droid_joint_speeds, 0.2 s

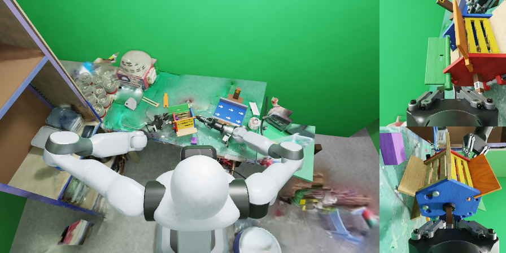R joints -8 46 -66 72 -35 21 38, 564 -41 95, 47 88 0, 1 0 100, 12. L joints -39 -31 111 -113 -25 12 -26, 554 139 148, 77 -47 -42, -54 -13 -83, 16. Camera -128 30 1247, 48 -2 -88, -2 -100 1

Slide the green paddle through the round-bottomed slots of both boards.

[0.00, 0.00, 0.00, 0.00, 0.00, 0.00, 0.00, 1.00, -0.03, -0.02, -0.03, -0.05, -0.11, 0.14, 0.06, 0.97]
